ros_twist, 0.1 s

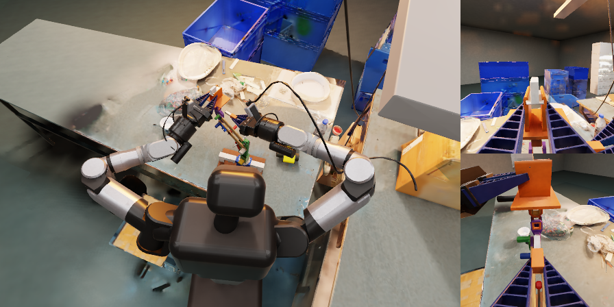R 484 2 363, 54 79 -30, 83 -56 -1, 16. L 527 95 449, 80 -54 25, -56 -83 3, 28. Camera -172 -22 1221, 49 3 -87, 8 -100 1

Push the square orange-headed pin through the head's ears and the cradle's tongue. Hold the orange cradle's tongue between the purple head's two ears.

right_twist: {linear: {x: 0.000, y: 0.000, z: 0.000}, angular: {x: 0.00, y: 0.00, z: 0.00}}
right_gripper: {position: 0.000}
left_twist: {linear: {x: 0.001, y: 0.002, z: -0.024}, angular: {x: 0.00, y: 0.00, z: 0.00}}
left_gripper: {position: 0.000}
